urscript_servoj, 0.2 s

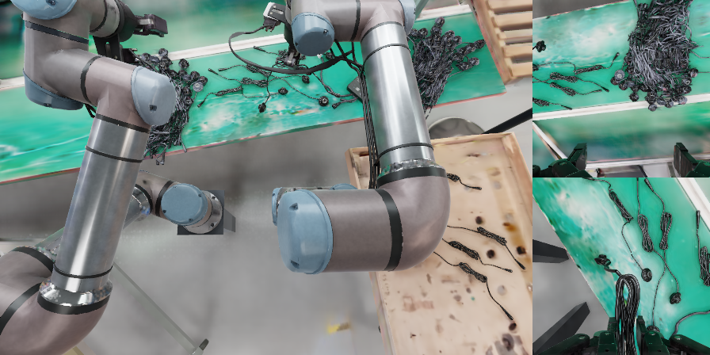R joints 91 -102 107 -95 -90 114, 399 -87 289, 0 0 -100, 92 -38 0, 22. L joints 71 -127 111 -104 -81 -16, 373 287 443, 53 -1 -85, -1 100 -2, 88. Camera -108 0 986, 23 -1 -97, -1 -100 0
servoj([1.5895, -1.7771, 1.8593, -1.6529, -1.5658, 1.9932]) # right
rq_move(191) # right
servoj([1.2463, -2.2245, 1.9383, -1.8073, -1.4167, -0.2842]) # left
rq_move(0) # left

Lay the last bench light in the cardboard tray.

servoj([1.4728, -1.8441, 1.9112, -1.6400, -1.5653, 1.8782]) # right
rq_move(255) # right
